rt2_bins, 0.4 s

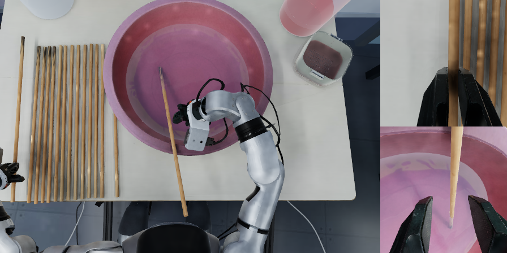R 320 -21 164, -2 41 -91, 7 91 41, 35. L 212 455 52, 44 2 -90, 6 -100 1, 9. Camera 155 4 859, 21 -7 -97, -1 -100 7

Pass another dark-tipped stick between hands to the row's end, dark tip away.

0 128 128 128 128 128 128 144 128 128 129 128 127 128 254
